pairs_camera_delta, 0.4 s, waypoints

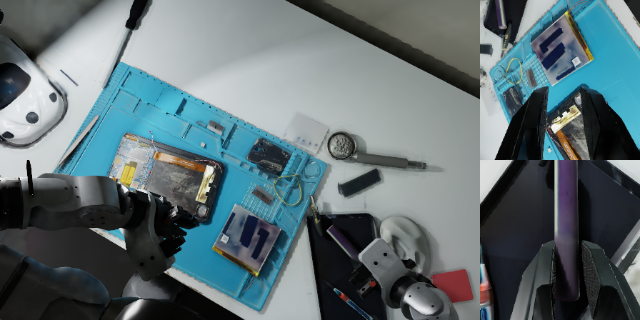R 209 174 825, -40 -28 88, 75 -64 14, 18. L -80 108 718, 59 31 75, -76 52 39, 23. Camera 861, 0 -19 -98

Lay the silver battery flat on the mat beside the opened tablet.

R: position x=-1 y=+1 z=+3 rotation rx=-0.2 ry=-0.2 rz=-0.5 grip=+15 | L: grip=+1
